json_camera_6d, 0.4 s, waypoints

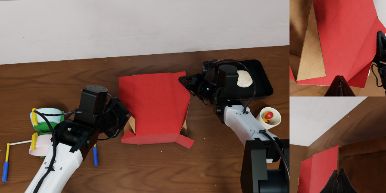R 137 -61 859, -69 -37 63, 52 35 78, 2. L -50 53 728, 52 -11 85, 49 -77 -40, 0. Camera 896, -1 -47 -88
{"right": {"position": [0.137, -0.061, 0.859], "rotation": [0.504, -0.862, 0.051, 0.521, 0.351, 0.778], "gripper": 0.002}, "left": {"position": [-0.050, 0.053, 0.728], "rotation": [-0.702, -0.623, 0.344, 0.490, -0.774, -0.401], "gripper": 0.000}}

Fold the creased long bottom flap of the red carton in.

{"right": {"position": [0.136, -0.061, 0.858], "rotation": [0.507, -0.861, 0.050, 0.525, 0.354, 0.774], "gripper": 0.000}, "left": {"position": [-0.072, 0.009, 0.752], "rotation": [-0.574, -0.724, 0.383, 0.572, -0.689, -0.446], "gripper": 0.000}}
